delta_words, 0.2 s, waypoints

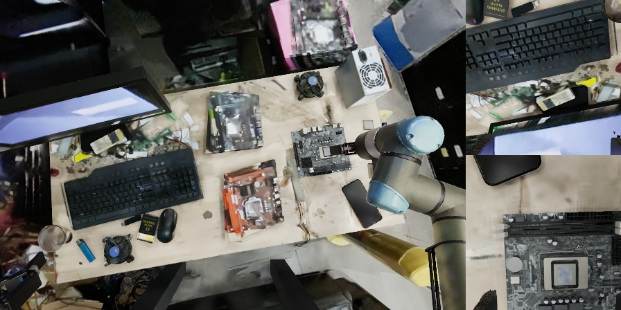R 359 792 111, -2 100 5, -99 -2 -12, 88. L -398 491 -130, 0 87 50, -100 0 1, 88. Camera 907, 0 99 12, 100 0 0

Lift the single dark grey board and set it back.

R left 17 down 52 away 18 tipnear 2 ccw 2 tipright 1
